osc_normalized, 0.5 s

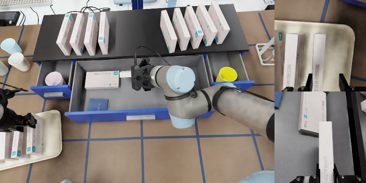R 571 -2 128, 51 43 -75, 82 0 57, 20. L 350 449 128, 1 -3 -100, 26 -96 3, 44. Camera 177 -20 808, 41 4 -91, -2 -100 -5

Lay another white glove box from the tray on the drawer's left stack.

[0.018, -0.005, -0.035, 0.000, 0.000, 0.000, 0.78, -0.020, 0.027, -0.003, 0.013, 0.000, -0.030, -0.02]
